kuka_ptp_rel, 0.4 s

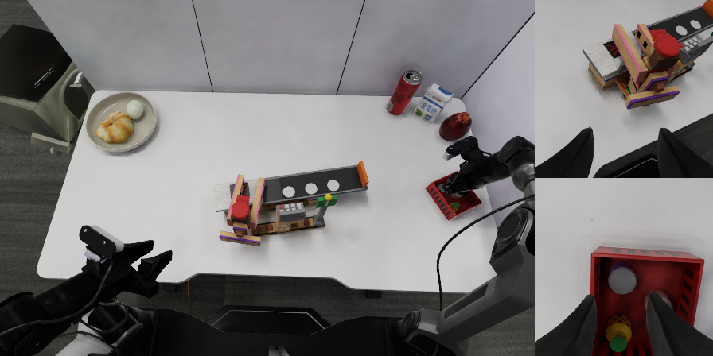R joints -28 112 -76 9 54 -64, 362 -455 76, 15 9 -98, 52 -85 0, 31. L joints -37 21 -36 0 59 -17, 121 214 257, 59 -47 -66, -41 -87 25, 40. Camera 2 0 859, 42 3 -91, 4 -100 -1

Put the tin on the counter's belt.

R: GRIP(30.2)
L: PTP_REL {A1 0.95, A2 0.03, A3 -0.09, A4 -0.80, A5 0.10, A6 1.14}
L: GRIP(39.9)
